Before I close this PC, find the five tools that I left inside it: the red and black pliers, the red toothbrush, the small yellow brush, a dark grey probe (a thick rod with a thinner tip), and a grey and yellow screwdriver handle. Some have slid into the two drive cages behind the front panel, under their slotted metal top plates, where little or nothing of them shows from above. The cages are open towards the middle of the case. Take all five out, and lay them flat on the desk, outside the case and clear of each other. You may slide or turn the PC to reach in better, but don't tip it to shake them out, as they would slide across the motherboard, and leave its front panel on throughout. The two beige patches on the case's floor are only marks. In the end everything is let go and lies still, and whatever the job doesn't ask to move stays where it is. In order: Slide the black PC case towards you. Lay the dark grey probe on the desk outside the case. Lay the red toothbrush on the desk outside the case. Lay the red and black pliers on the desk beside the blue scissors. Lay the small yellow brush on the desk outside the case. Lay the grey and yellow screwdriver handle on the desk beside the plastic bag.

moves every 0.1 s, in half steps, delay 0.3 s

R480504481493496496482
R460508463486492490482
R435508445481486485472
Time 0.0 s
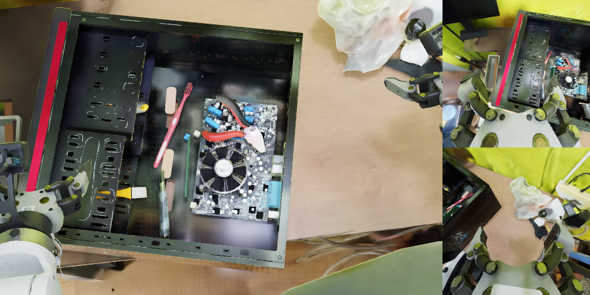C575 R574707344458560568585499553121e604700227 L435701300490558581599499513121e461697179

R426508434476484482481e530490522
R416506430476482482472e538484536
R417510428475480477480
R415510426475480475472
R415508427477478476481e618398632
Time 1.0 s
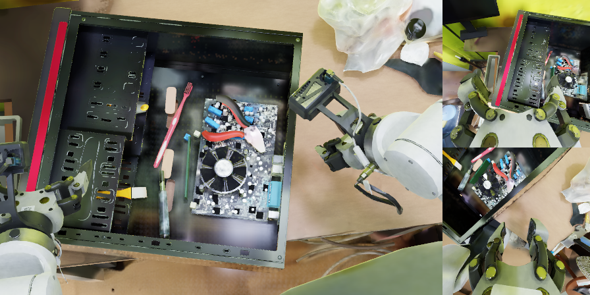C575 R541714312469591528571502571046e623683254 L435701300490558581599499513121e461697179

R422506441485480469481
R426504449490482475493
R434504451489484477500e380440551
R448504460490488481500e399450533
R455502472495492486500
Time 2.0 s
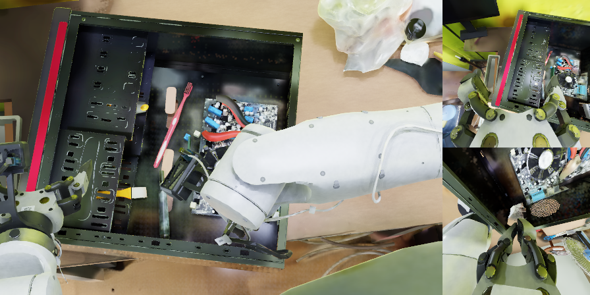C575 R511719283506600496552501586000e585649294 L435701300490558581599499513121e461697179

R503528495
R505556487
R511566480
R514558479e498504500
R516544483e500490502
R520532493
R516518492
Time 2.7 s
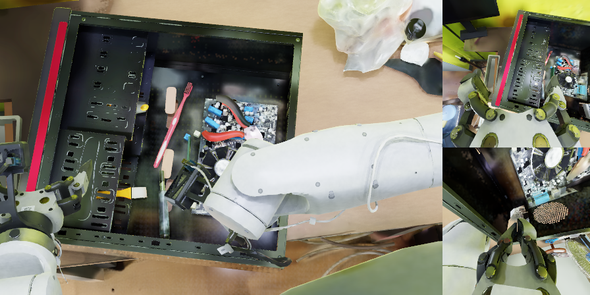C575 R511727281506600496551500586000e585653293 L435701300490558581599499513121e461697179

R515512491
R515510491e505484505
R519510488e505480505
R525506492
R532508485
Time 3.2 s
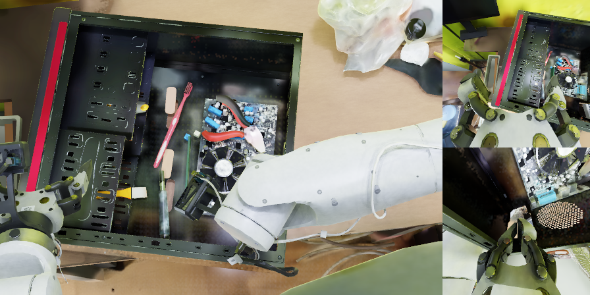C575 R515735278505600496552501586000e587652293 L435701300490558581599499513121e461697179

R538512481
R539510477
R544508474497500495500e520490501
R556514464497500495500e529492499
R559516463494500492500
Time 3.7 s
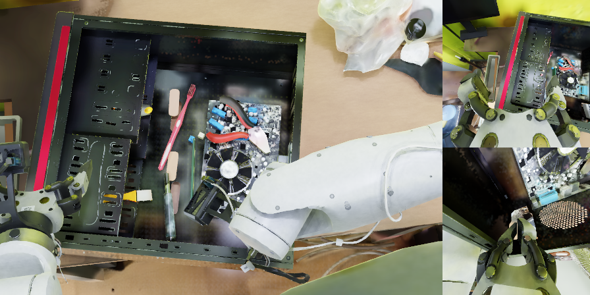C575 R517735277504600498551500586000e590650294 L435701300490558581599499513121e461697179

R552520463494500492500e526504494
R554518464495502495500
R569526453494502492500e537506491
R565524454492500492500
R553520462492500492500
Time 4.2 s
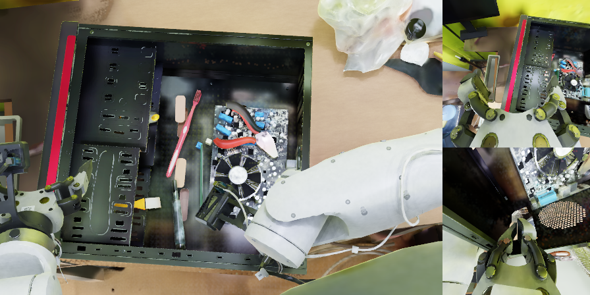C575 R522735275502600500551499586000e594648293 L435701300490558581599499513121e461697179

R555522460494500492500e527508492
R548518463492500492500
R539518466492500492500
R544524464492498492500e516510492
R546524462492500492500e518512492
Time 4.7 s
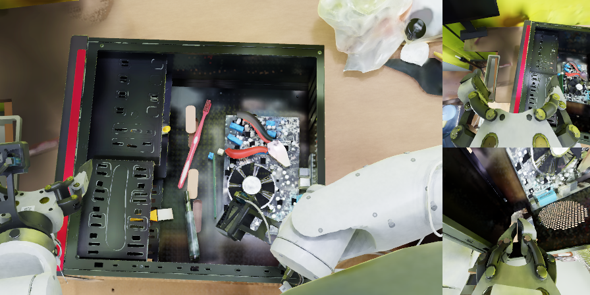C575 R529736272502600500552499585000e600648292 L435701300490558581599499513121e461697179

R544516464492500492500
R567532446488500489500e530516487
R546522462492502492500
R560532451488502489500e523518489
R540520464490500491500
